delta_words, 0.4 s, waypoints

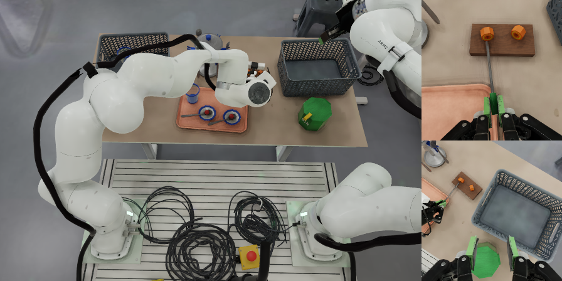R 401 701 740, -22 90 39, 87 0 49, 40. L 167 999 725, 4 81 58, 100 -2 -4, 9. Camera 1047, 1 89 45, 100 -1 0

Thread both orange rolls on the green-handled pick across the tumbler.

R right 0 tipnear 1 close 1 L right 1 down 3 away 15 tipaway 0 close 9
